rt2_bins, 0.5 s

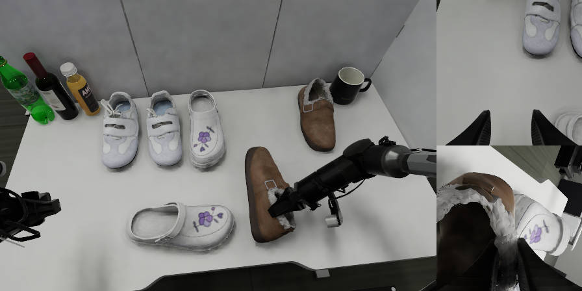R 220 -109 104, -23 77 -59, -33 51 80, 13. L 228 355 251, 61 6 -79, 11 -99 1, 32. Camera 26 43 712, 53 -5 -84, -9 -100 0

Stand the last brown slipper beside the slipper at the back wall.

0 128 128 128 127 128 128 255 128 128 128 128 128 128 175
